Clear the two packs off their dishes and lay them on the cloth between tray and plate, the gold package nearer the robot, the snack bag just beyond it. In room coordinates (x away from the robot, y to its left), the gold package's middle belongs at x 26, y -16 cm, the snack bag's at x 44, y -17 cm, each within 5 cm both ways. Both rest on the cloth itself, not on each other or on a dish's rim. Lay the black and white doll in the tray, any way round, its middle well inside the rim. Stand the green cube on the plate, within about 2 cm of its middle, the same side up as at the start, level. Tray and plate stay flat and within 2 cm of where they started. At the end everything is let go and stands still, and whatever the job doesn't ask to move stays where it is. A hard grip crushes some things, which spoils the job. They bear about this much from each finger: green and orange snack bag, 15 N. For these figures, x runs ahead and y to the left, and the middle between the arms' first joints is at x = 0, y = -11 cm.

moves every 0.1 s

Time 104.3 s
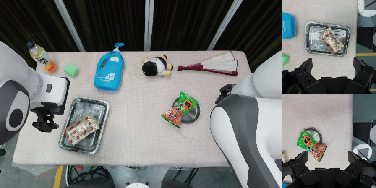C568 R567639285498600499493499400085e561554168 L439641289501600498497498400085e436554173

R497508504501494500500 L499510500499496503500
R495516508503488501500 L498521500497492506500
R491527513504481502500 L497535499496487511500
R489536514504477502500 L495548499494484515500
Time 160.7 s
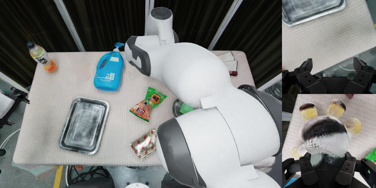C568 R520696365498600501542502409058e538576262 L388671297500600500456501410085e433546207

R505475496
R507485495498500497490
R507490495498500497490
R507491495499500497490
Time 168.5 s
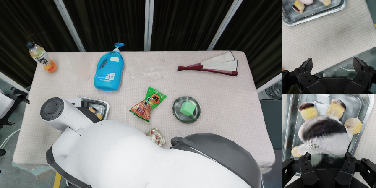C568 R445701285500600500600500507058e521565235 L388671297500600500456500410085e433546208

hold
hold
hold
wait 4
R501499499500500500527
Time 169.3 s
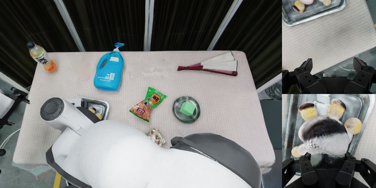C568 R445701285500600500600500507058e521565235 L388671297500600500456500410085e433546208

R501499499500500500527
R501499499500500500527
R501499499500500500520
R501499499500500500507
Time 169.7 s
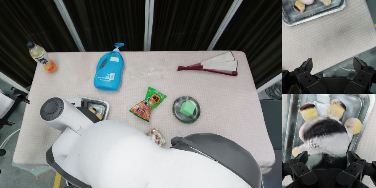C568 R445701285500600500600500507085e521565235 L388671297500600500456500410085e433546208

hold
R501490499
R501480499
R501467499
R501456499
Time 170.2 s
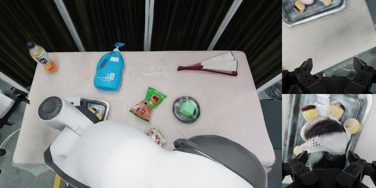C568 R445699285500600500600500507085e522564234 L388671297500600500456500410085e433546208

R501447499
R501443499
R501443498
R500444498
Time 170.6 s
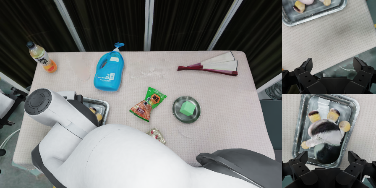C568 R446682286501600501600499508085e529558229 L388671297500600500456500410085e433546208

R500455497
R499464497
R498479497
R498490497
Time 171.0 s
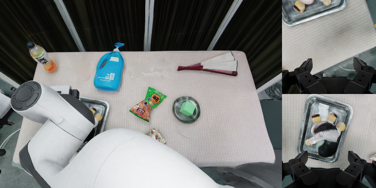C568 R446672286501600502600499508085e533554225 L388671297500600500456500410085e433546208

R497496497
R497498497497501501500
R497498497497501501500
R497498497
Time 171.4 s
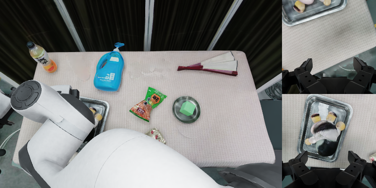C568 R446672285501600501600499508085e533554225 L388671297500600500456500410085e433546208

R496498498
R497498499
R498499500
hold
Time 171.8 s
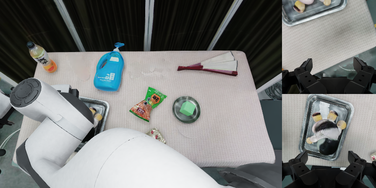C568 R445671285500600500600500507085e533554225 L388671297500600500456500410085e433546208

hold
hold
hold
hold
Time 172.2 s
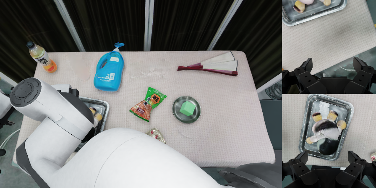C568 R445671285500600500600500507085e533554225 L388671297500600500456500410085e433546208

hold
hold
hold
hold
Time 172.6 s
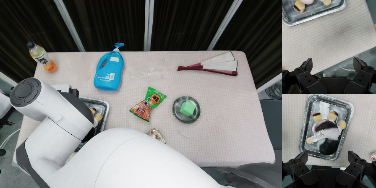C568 R445671285500600500600500507085e533554225 L388671297500600500456500410085e433546208

hold
hold
hold
hold
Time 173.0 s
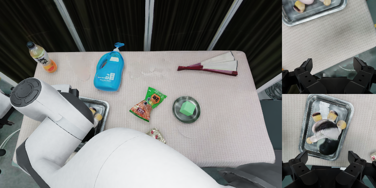C568 R445671285500600500600500507085e533554225 L388671297500600500456500410085e433546208

done
